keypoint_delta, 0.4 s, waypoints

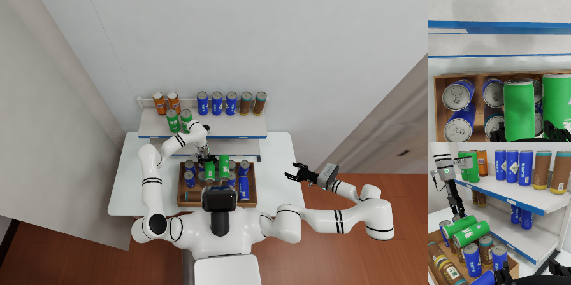R 372 992 439, -64 50 58, 67 0 74, 62. L -32 1084 519, 13 99 0, 99 -13 0, 61. Camera 1319, 0 86 51, 100 0 0

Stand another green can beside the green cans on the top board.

R500500500500500500500500500 L508559499504499499496500499
